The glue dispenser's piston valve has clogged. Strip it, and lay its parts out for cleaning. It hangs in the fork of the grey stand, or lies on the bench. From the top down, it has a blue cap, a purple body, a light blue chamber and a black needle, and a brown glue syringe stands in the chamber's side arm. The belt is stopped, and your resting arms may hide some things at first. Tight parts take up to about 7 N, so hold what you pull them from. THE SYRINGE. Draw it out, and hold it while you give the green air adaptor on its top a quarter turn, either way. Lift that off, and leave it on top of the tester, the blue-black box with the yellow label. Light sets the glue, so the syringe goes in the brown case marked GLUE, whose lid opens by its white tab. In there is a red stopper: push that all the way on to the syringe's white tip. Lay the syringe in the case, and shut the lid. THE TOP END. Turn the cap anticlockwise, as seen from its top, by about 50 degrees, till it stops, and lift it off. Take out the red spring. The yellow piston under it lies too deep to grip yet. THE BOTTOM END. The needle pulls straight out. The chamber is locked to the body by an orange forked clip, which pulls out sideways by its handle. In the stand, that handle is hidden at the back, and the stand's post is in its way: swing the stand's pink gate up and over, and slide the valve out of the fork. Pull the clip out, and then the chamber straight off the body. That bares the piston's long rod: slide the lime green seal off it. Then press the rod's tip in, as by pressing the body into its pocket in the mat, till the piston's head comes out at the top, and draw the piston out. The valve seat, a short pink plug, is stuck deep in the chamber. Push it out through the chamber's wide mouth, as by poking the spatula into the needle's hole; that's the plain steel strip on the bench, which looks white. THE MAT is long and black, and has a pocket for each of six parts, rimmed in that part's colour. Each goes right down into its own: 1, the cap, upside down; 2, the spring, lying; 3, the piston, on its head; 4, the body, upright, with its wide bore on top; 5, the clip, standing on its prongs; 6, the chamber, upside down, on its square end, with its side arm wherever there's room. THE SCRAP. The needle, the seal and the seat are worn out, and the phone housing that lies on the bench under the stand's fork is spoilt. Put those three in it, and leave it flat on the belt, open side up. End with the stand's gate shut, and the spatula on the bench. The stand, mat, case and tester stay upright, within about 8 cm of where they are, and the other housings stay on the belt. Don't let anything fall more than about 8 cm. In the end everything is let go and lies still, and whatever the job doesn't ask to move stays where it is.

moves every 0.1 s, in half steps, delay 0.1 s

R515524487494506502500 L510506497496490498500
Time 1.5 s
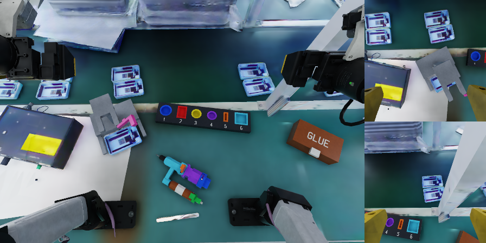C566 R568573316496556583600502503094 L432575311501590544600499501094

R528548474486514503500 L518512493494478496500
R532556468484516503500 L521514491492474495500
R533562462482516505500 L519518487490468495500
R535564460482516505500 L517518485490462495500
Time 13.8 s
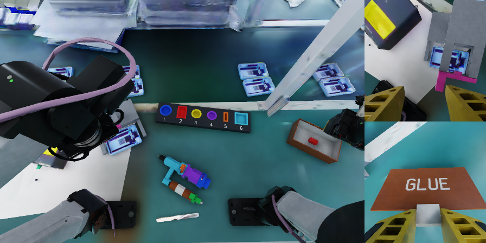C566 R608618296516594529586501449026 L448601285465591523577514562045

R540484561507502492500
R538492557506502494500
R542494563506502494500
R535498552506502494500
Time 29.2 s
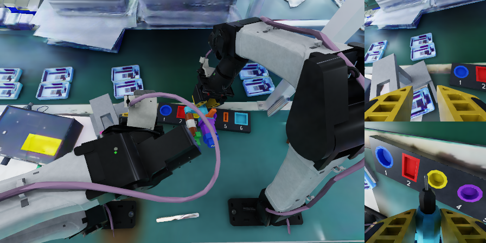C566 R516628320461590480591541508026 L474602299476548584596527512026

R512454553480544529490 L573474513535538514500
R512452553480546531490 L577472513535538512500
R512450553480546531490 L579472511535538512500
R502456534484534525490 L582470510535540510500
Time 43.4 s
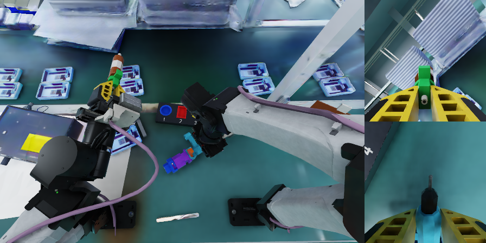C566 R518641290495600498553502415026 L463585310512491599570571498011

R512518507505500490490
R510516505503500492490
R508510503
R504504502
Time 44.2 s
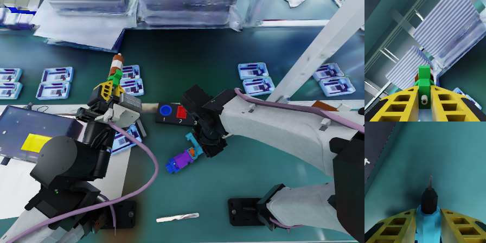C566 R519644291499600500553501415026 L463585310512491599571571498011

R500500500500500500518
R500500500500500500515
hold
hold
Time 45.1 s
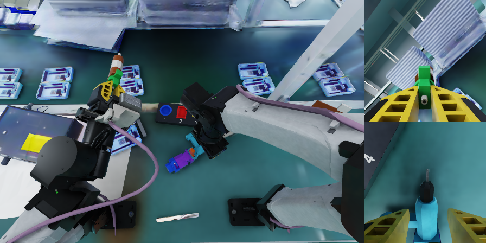C566 R519637292498600501553502415043 L463585310512491599571571498011

R576464507496472496500
R590480504492462493500
R580482503494460496500
R578484497496452498500
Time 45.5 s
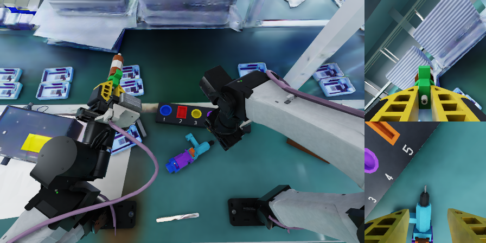C566 R530633295499600501559501419043 L463585310512491599571571498011

R581484493496446498500
R571488489496450498500
R575490487496448496482
R577490485496442496482
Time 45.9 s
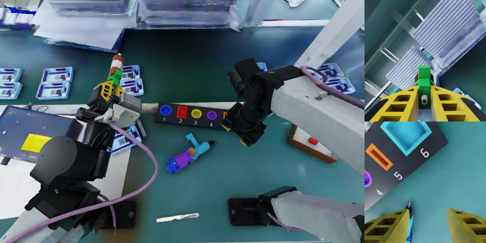C566 R542630296499600500572500431039 L463585310512491599571571498011

R563492486496452496490
R569494485496448496500
R571498483496442496500
R582500477496436496500
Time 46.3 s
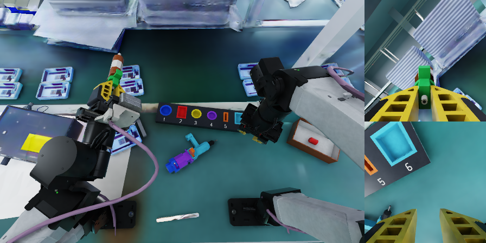C566 R554630295500600498586499449025 L463585310512491599571571498011

R584502478498434494500
R578500477498430494500
R574500477498428496500
R569498481498428496500
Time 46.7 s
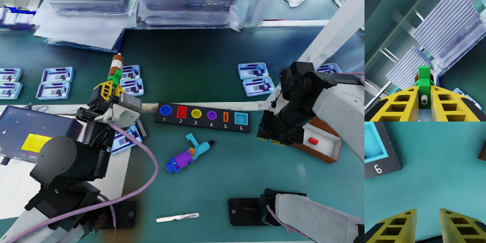C566 R566630292502600497595497469025 L463585310512491599571571498011

R567498480498428496500
R565500484500426496500
R565500488500428496500
R565500494502428496500
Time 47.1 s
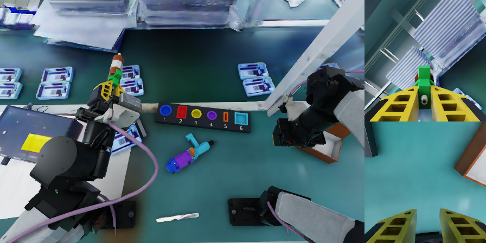C566 R577630289504600497600496497025 L463585310512491599571571498011

R562500498504428496500
R564502506504428496500
R563504512504428496500
R565506520506428496500
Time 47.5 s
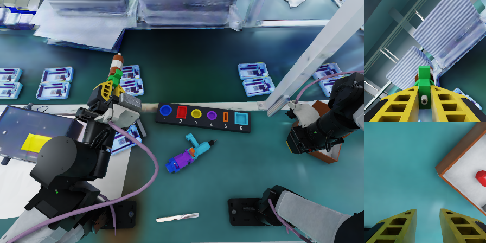C566 R587631287506600498596495526025 L463585310512491599571571498011

R568502529508430497500
R570500539510430497500
R565500542510432497500
R544500537510446499500
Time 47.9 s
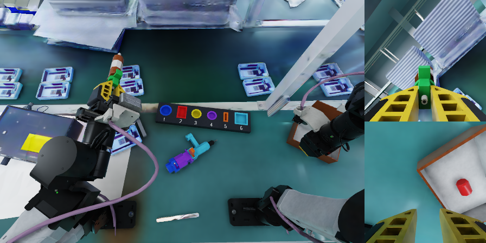C566 R597633288507600500585494553025 L463585310512491599571571498011

R536500534510452499500
R530502532510456501500
R532502532508458501500
R524500528508468501500
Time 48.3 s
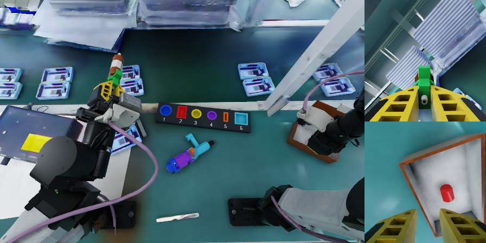C566 R603634291508600502572493569025 L463585310512491599571571498011

R520498527508470501500
R518500525508474501500
R520502525506476502500
R518502523506476502500
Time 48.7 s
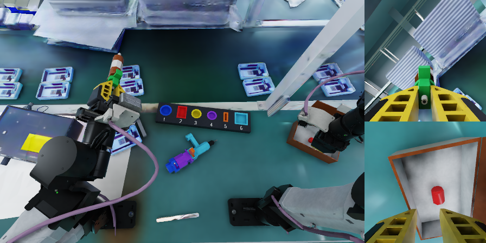C566 R605635293508600503562493578025 L463585310512491599571571498011

R518502523506476502500
R517500521508478503500
R513498519508484503500
R509496517508488503500
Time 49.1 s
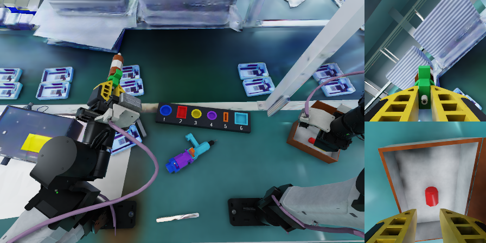C566 R608637294508600503555493583025 L463585310512491599571571498011

R505494516508492503500
R505494514506494502500
R503494514506496502500
R503494514506496504500
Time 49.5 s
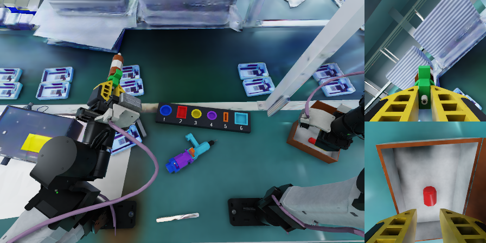C566 R608637295508600504552493585025 L463585310512491599571571498011

R501498510506498504500
R500500506
hold
hold
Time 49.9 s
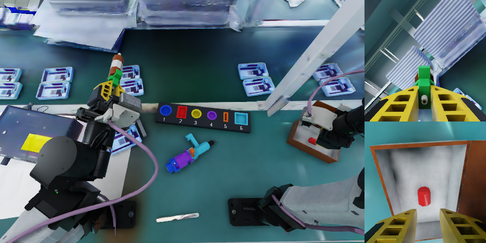C566 R609636296507600506551491585025 L463585310512491599571571498011

hold
hold
hold
R496512498494498504500
R494524498487496507500
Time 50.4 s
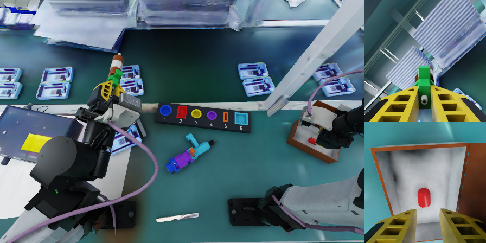C566 R609636297506600507551491585025 L463585310512491599571571498011

R494522498488496505500
R494520496492498503500
R496516496
R498518496
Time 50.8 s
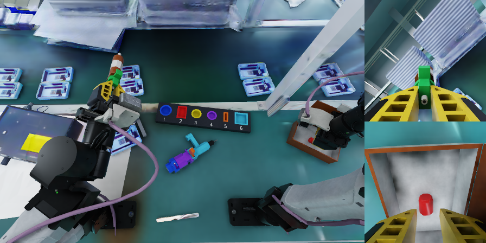C566 R608640296502600503551496586025 L463585310512491599571571498011

R496518496
R494522494
R493524491
R493528491
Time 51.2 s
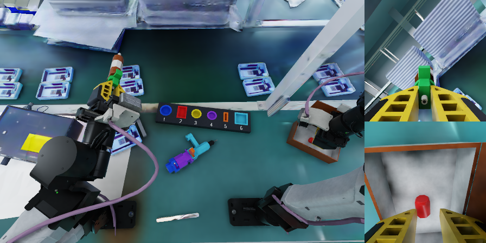C566 R609641297503600504551495586025 L463585310512491599571571498011

R493528491
R493522491
R493520491
R491520489
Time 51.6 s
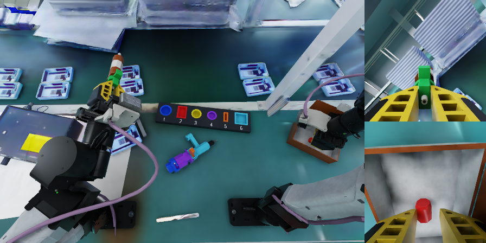C566 R609643297503600503551496586025 L463585310512491599571571498011

R491520489
R491520489
R493520491
R493520491
R493518491
R493518491
R494516494
R496504498
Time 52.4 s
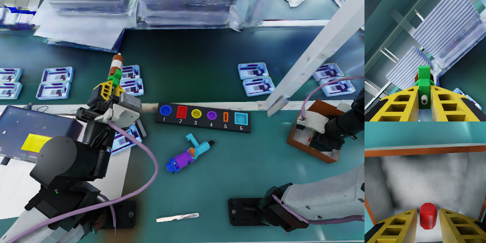C566 R608645296502600503551496586025 L463585310512491599571571498011

R496504496
R496504496
R496504496
R496502496
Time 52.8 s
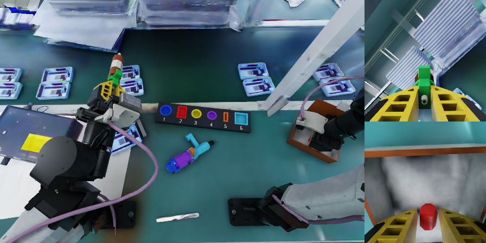C566 R608645296503600502551497586024 L463585310512491599571571498011

R498502498498500500495
R502500500498500500495
R506494502
R512488503
R512486503
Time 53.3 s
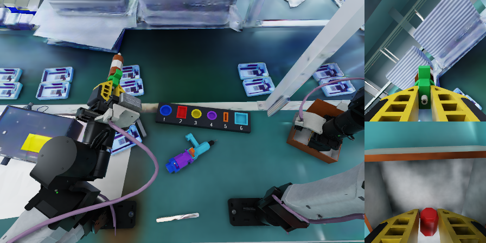C566 R608646296503600502550497586020 L463585310512491599571571498011

R512486503
R512486503
R512486503
R510486503
R506488502
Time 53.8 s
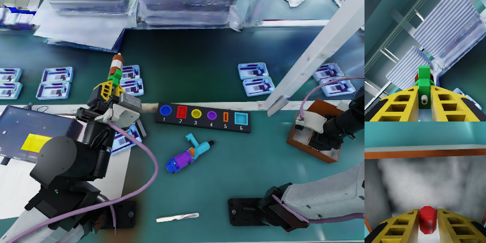C566 R609645297503600501550498587020 L463585310512491599571571498011

R506492504
R504494504
R504496504
R504496504
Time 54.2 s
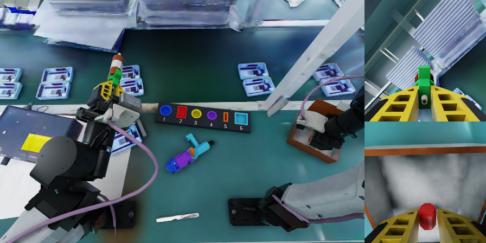C566 R609645297502600501550498587020 L463585310512491599571571498011

R504496504
R504496504
R504496504
R504498504
R504498504
R504498502
R502498502
hold
R502498500500502500480
R502498500500502500480
R500498500500502500483
R498500498500502500483
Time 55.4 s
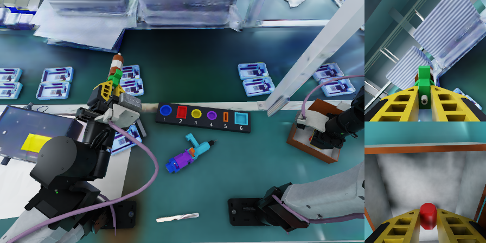C566 R609644297503600501550498586017 L463585310512491599571571498011

R498500500500502500483
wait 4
R498470500
R496440500
R496414500
R491428491
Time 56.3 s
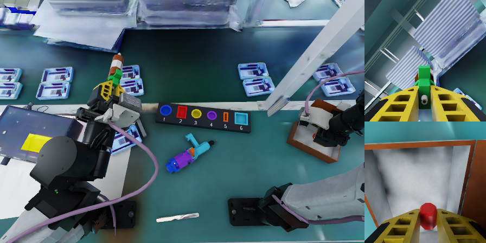C566 R611639299506600504551494586017 L463585310512491599571571498011

R477456478489500509490
R466480470485502513490
R456488465485508513490
R452484467487512511490
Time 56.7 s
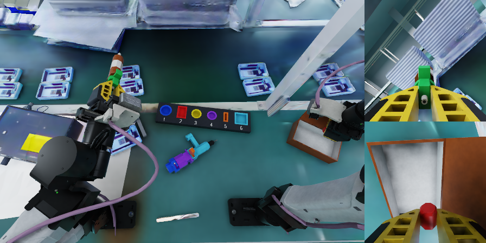C566 R611630299506600504552493585017 L463585310512491599571571498011

R438478464487520511490
R425478457485528511490
R409484450483534515490 L527508490501506512490
R397492445479538517490 L552518477500512526490
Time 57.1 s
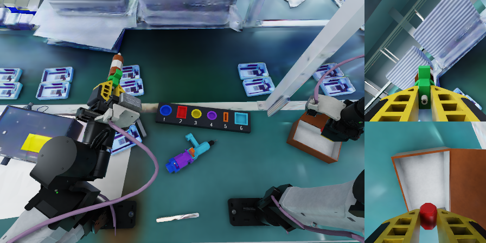C566 R604624297506600504560494580017 L463585310512491599571571498011

R419502450479530517490 L550518479500510526490
R417508452479532517490 L546530479498506532490
R413512454477534516490 L541538481497502538490
R419512458479528515490 L535538482498502536490
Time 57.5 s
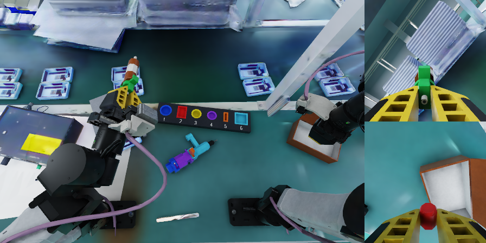C566 R593622293502600499571499570017 L473585306522491597563578493011

R412510460479530515490 L539540481497502538490
R408510462479534515490 L539542481499502540490
R414510464479530515490 L535540482500502536490
R410506468479532517490 L541540481499504538490
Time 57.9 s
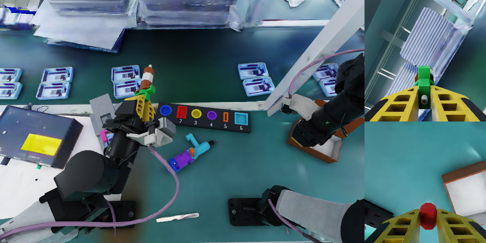C566 R581622291499600494579504561017 L482588302530496595549587488011

R408502472477536516490 L542536479501502538490
R418504472479530517490 L533530482502502534490
R415498478477536516490 L542528479502504536490
R413492486475540516490 L548522477503504538490
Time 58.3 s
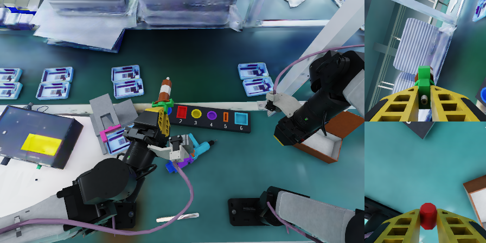C566 R570622290494599490586510551017 L490594298536503593531594485011

R408488502475542516490 L562520472503508540490
R409484516475546518490 L570522471503510544490
R418484529475550516490 L566524470503510544490
R420484533475550516490 L564524470503510546490
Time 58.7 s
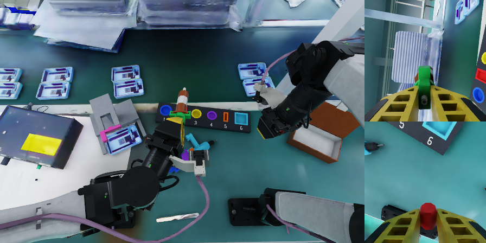C566 R558619294487598486592517534017 L502598293542511590510598484011

R423486541475548514490 L564528470503510548490
R425488545473548514490 L564538470502510552490
R427492549473546512490 L562544470502510554490
R429498549473546512490 L560546470502510554490
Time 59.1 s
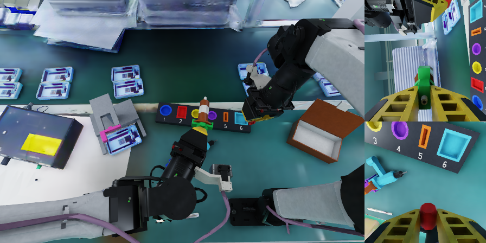C566 R547616303478596485596524513017 L514601288546518587489598485011

R446502528475534508490 L537536480503506542490
R448506525475532508490 L511528491502502530490
R450508525476528506490 L490522499503498520490
R448510529478526507490 L488518503503496516490
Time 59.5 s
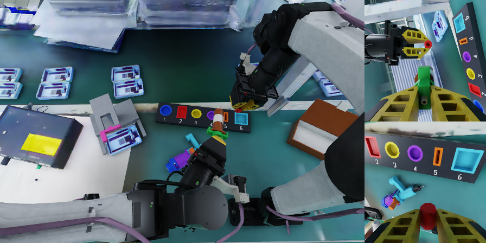C566 R539615312473595483596527494017 L522604284548526584474595486011

R450514523478524507490 L490514503503496512490
R459514513480520507490 L490512501503496512490
R463514510482516505490 L492512501501498510490
R469514508484512505490 L496510500501498508490
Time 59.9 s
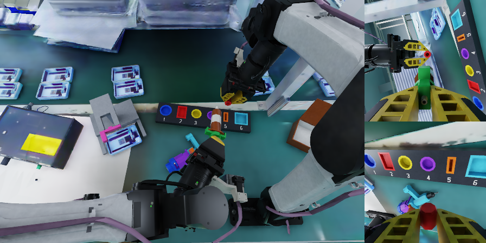C566 R533616317469593482594528482017 L521605285546527585471595486011

R472514506484510503490 L498506500
R476514504486508503490
R476516504486508503490
R476516502486506503490
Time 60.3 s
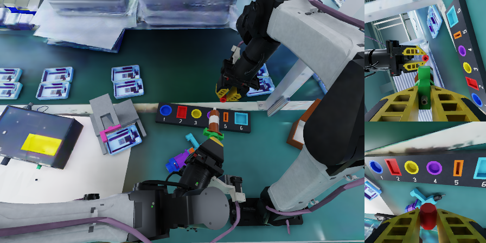C566 R530616320468593482593528476017 L520606285544528585467594487011

R478516503486506503490
R482516499488502503490 L502496500
R486514495488500503490
R488514493490500503490
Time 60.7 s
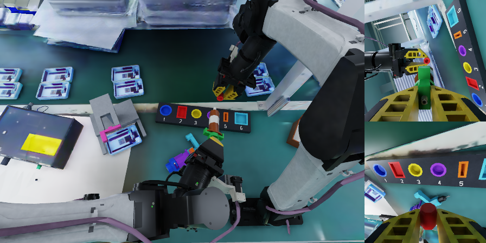C566 R529617321467592481592528473017 L520606285544528585467594487011

R488514493490498503490
R491514491490498503490
R491514491490498503490
R493512491490498501490
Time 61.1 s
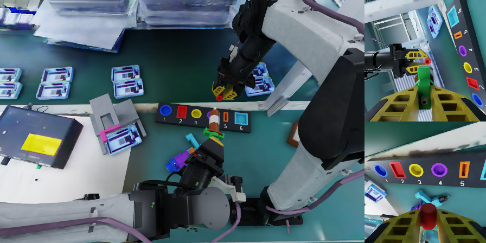C566 R528617321466592480592528472017 L520606285544527585468594487011

R495506492494498502490
R498500494
R500496496
R500498496
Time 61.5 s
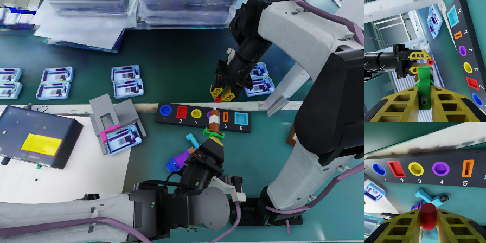C566 R527619321465591477592528472017 L520606285544527585468594487011

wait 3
R493486489502496500490
R485474479506492500490
R486472475506494500490
R490472475506496500490
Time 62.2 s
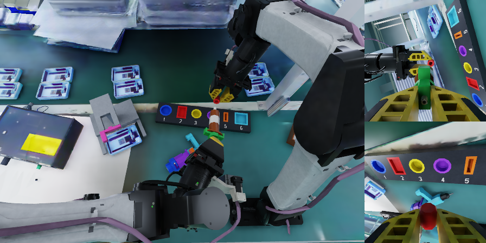C566 R526618319466591476592528473017 L520606285544527585468594487011

R498480476
R500488474
R501494478
R501494484
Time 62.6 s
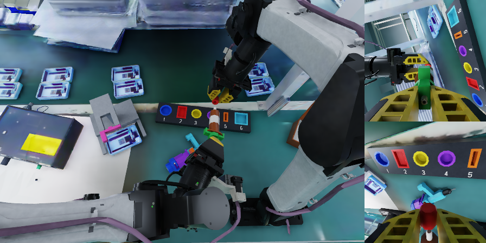C566 R524615316466591477593529476017 L520606285544527585468594487011

R501494490
R503496492
R503496492
R502496494
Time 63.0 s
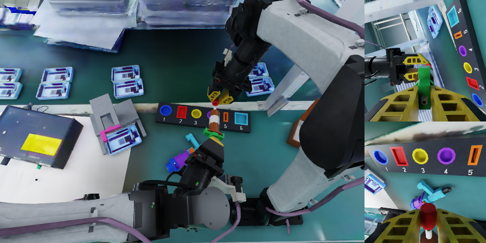C566 R524615316466591477593528476017 L520606285544527585468594487011

R500496498
hold
hold
hold
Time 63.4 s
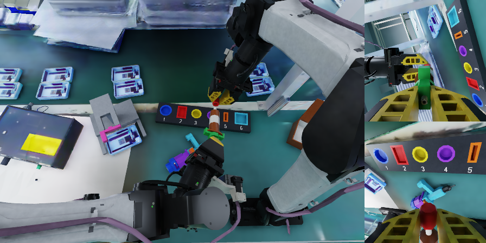C566 R525614315466591478593528475017 L520606285544527585468594487011

hold
R500502496
R499500492
R499498488
R497494490
R497492490
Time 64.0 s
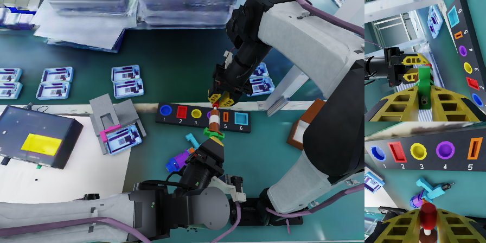C566 R524614313466591476593528475017 L520606285544527585468594487011

R497494490
R497496486500500502490
R497496484498500502490
R497494480494498502490
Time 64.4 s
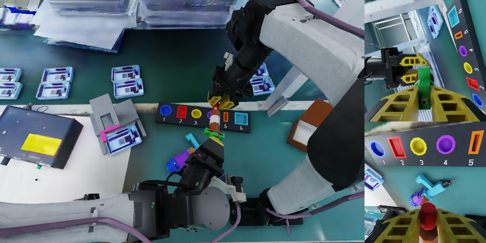C566 R524614311466591477593528475017 L521606285544527585468594487011

R498494472490498501490
R496494468488498501490
R496492464484498501490
R497490460482498501490
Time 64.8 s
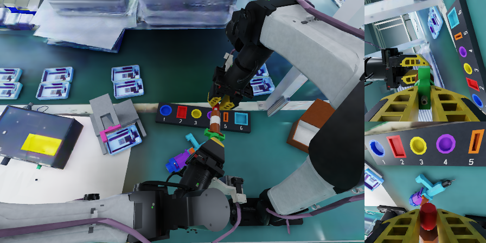C566 R524614311466591477593528476017 L521606284545527585468594487011

R495490456480498503490
R495488452478498503490
R495488452478498503490
R495488452478498503490
R495488454478498503490
R495488454478498503490
R497490462482500501490
R497490462482500501490
